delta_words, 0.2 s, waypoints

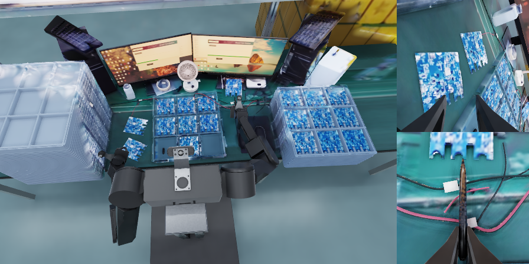R 237 1220 785, -1 73 69, 100 0 1, 10. L -423 1128 462, -7 61 79, 40 -71 58, 35. Camera 1250, -1 89 46, 100 1 0

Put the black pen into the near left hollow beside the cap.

R up 5 away 3 tipaway 1 close 7 L right 0 close 1
